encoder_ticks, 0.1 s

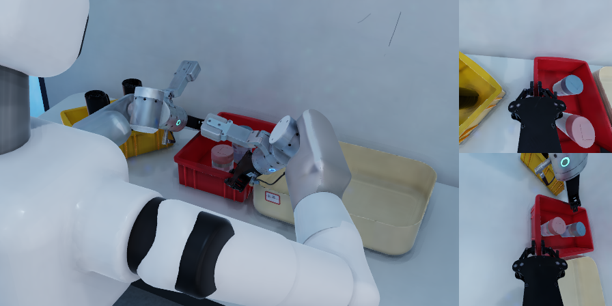R joints 49 25 -49 -76 -6 14 56, 542 -16 70, 30 65 -70, 91 2 41, 16. L joints -41 4 24 -66 -42 40 28, 688 132 74, 81 -7 -58, 2 -99 14, 12. Camera -394 -482 831, 74 38 -56, 45 -89 0
2604,2337,1490,1186,1976,2203,2690,16,1583,2096,2326,1301,1566,2505,2365,12

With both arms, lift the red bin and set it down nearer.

2612,2338,1493,1173,1978,2220,2700,0,1580,2099,2320,1285,1559,2523,2374,0
